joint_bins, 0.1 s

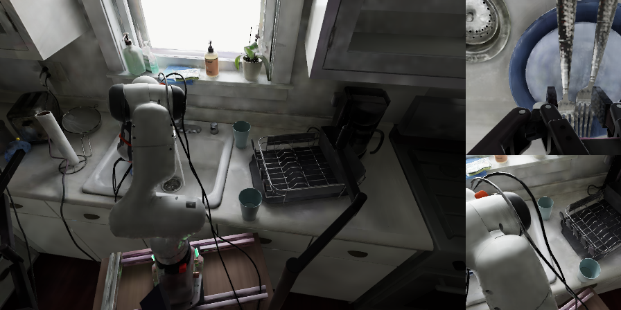R joints -6 41 19 -117 -40 159 60, 580 157 106, 12 -1 -99, 24 97 2, 39. Camera -383 -137 1094, 69 -12 -72, -17 -98 0

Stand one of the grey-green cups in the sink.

123 120 130 119 130 131 128 111
